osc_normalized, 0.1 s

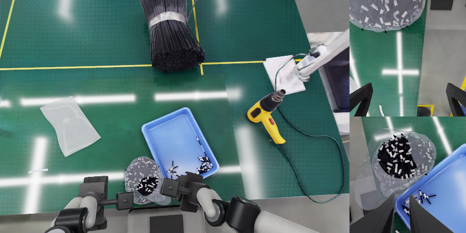R 331 -35 190, 21 61 -76, 95 -30 2, 17. L 309 180 194, 1 1 -100, -100 1 -1, 89. Camera 340 -22 852, 32 -6 -95, -8 -100 3

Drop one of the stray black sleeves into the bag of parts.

[-0.009, -0.064, 0.003, -0.074, -0.018, 0.094, 0.60, 0.000, 0.000, 0.000, 0.000, 0.000, 0.000, -0.98]
